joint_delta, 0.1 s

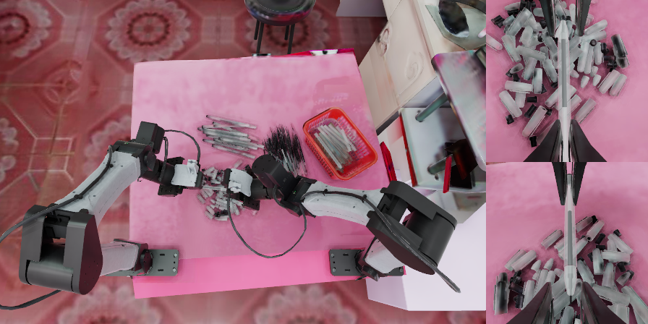R joints 55 100 42 17 -23 -18, 190 72 62, 8 80 -60, 99 -10 0, 24. L joints -10 84 44 -49 37 87, 205 172 70, -8 -60 -80, -99 12 0, 8. Camera 0 40 862, 33 -1 -94, 0 -100 1

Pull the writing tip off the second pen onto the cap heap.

R509504510505518516476 L499501500501500500492
